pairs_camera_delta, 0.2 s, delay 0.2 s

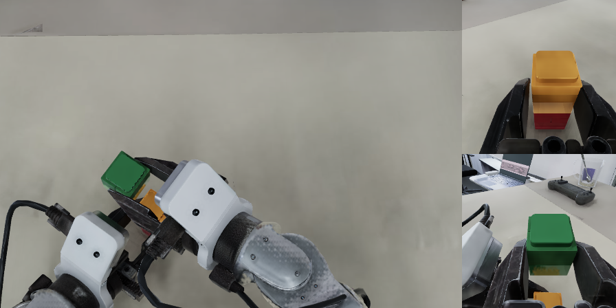R -91 26 567, -81 -42 40, 55 -79 28, 32. L -82 66 650, 55 -60 58, 82 53 -22, 31. Camera 685, 0 -38 -92

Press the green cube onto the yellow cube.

R: position x=+27 y=-11 z=+16 rotation rx=-1.4 ry=+1.7 rz=-0.1 grip=-16 | L: position x=+0 y=+9 z=+8 rotation rx=-2.7 ry=-0.6 rz=+0.7 grip=-16
